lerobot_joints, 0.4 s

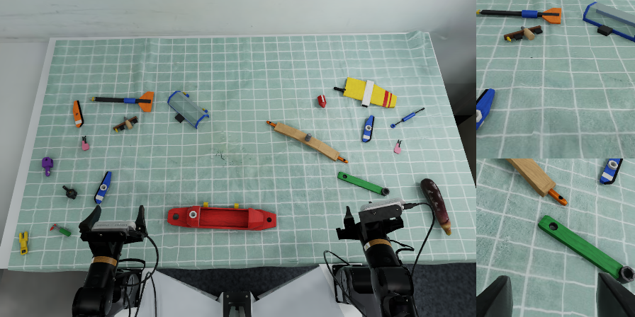R joints 0 19 -13 -8 38 -11, 167 -310 140, 77 -8 -64, 14 -95 28, 49. L joints -3 0 2 2 23 -5, 175 294 122, 92 -2 -38, -2 -100 1, 103. Camera 6 0 928, 36 -1 -93, -2 -100 0
{"right_j1.pos": -0.1, "right_j2.pos": 18.9, "right_j3.pos": -13.3, "right_j4.pos": -8.0, "right_j5.pos": 38.0, "right_j6.pos": -10.6, "right_grip.pos": 48, "left_j1.pos": -2.9, "left_j2.pos": -0.2, "left_j3.pos": 1.9, "left_j4.pos": 2.4, "left_j5.pos": 23.2, "left_j6.pos": -4.7, "left_grip.pos": 100}

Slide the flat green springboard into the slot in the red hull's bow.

{"right_j1.pos": -2.9, "right_j2.pos": 27.3, "right_j3.pos": -16.2, "right_j4.pos": -5.4, "right_j5.pos": 44.3, "right_j6.pos": -22.0, "right_grip.pos": 48, "left_j1.pos": -2.9, "left_j2.pos": -0.2, "left_j3.pos": 1.9, "left_j4.pos": 2.4, "left_j5.pos": 23.2, "left_j6.pos": -4.7, "left_grip.pos": 100}
